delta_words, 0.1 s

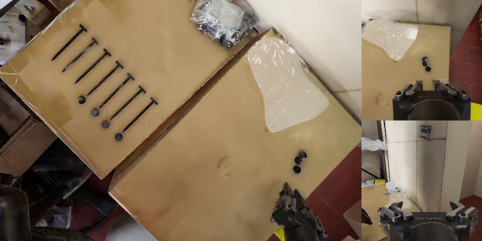R 482 524 -184, -25 25 93, 97 0 26, 102. L 286 638 -164, 27 89 36, 80 0 -60, 22. Camera 729, 12 99 -6, 99 -12 0

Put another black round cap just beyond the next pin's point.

L right 5 up 1 near 1 tipaway 0 open 1
